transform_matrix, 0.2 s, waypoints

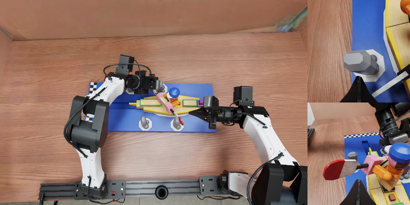R 257 -118 194, 19 94 -28, 98 -20 -1, 0. L 438 18 74, 19 -73 -65, -93 9 -37, 0. Camera 32 32 909, 36 -1 -93, -4 -100 0
right matrix: 0.066 0.979 0.194 0.257 0.277 -0.205 0.939 -0.118 0.959 -0.008 -0.285 0.194; gripper: 0.000
left matrix: -0.325 -0.927 0.189 0.438 -0.676 0.087 -0.732 0.018 0.662 -0.366 -0.655 0.074; gripper: 0.000

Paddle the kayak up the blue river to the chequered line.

right matrix: 0.074 0.977 0.199 0.256 0.279 -0.212 0.937 -0.119 0.958 -0.014 -0.288 0.196
left matrix: -0.324 -0.926 0.195 0.438 -0.678 0.083 -0.730 0.019 0.660 -0.369 -0.655 0.070
